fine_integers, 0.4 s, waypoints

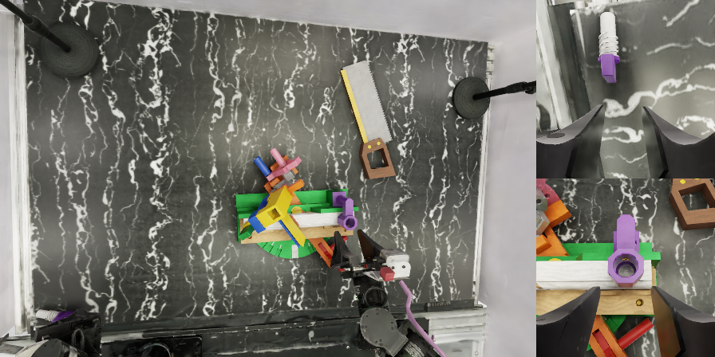R 297 -117 109, 89 4 -45, 5 -100 0, 50. L 117 450 64, 12 64 -76, 99 -16 2, 35. Camera 458 179 723, -6 -18 -98, 2 -98 18
29727,-11702,10894,-26492,-622,-16403,5004,11707,44992,6354,-19694,-16956,-7440,3490

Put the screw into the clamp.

29781,-11681,10870,-26555,-562,-16283,4971,10754,46057,6099,-19102,-16781,-7406,3600
